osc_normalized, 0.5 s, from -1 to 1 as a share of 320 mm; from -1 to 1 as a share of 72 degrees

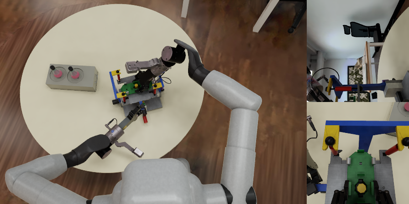R 501 40 184, -10 64 -76, 99 15 0, 44. L 402 30 145, 63 -78 0, 0 0 -100, 24. Camera 63 -4 1176, 33 -2 -94, -11 -99 -2

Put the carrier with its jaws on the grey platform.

[0.000, 0.000, -0.019, 0.000, 0.000, 0.000, 1.00, 0.005, 0.000, 0.006, -0.001, -0.003, 0.001, 1.00]
